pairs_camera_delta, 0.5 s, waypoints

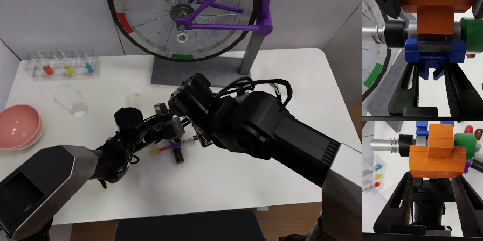R 34 -13 538, -18 -15 97, 37 90 21, 43. L 24 -24 611, 83 -43 35, 37 90 22, 30. Camera 696, 0 -42 -91

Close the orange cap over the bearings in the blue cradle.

R: position x=+0 y=+1 z=+2 rotation rx=-0.3 ry=+0.1 rz=+0.0 grip=-43 | L: position x=+0 y=+0 z=+0 rotation rx=+0.0 ry=-0.1 rz=-0.1 grip=-30
